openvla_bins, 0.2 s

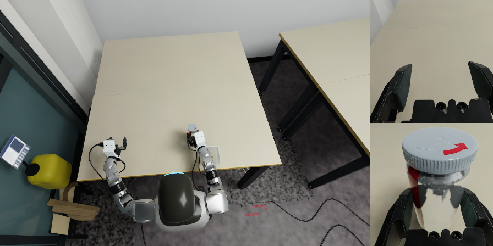R 43 54 1141, -37 -70 61, 92 -34 17, 53. L -356 83 1062, -1 -77 64, 100 -3 -3, 71. Camera 1099, -2 -50 -86

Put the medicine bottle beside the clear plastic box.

141 126 127 128 130 133 37 128 128 128 128 128 128 226
